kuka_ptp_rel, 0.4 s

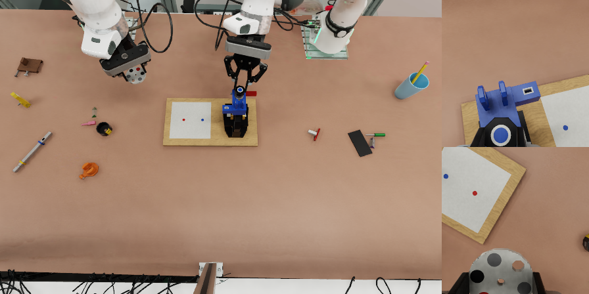R joints 42 -13 -6 -134 -2 120 6, 377 -254 289, 0 -1 -100, 51 -86 1, 61. L joints 39 -78 -82 -132 -80 123 5, 397 88 253, 51 -13 -85, -24 -97 1, 33. Camera 840 27 936, -32 0 -95, -1 100 0

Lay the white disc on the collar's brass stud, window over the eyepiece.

R: GRIP(21.4)
L: PTP_REL {A1 0.72, A2 0.26, A3 -0.70, A4 0.57, A5 0.10, A6 -0.08, A7 0.30}
L: GRIP(0.1)
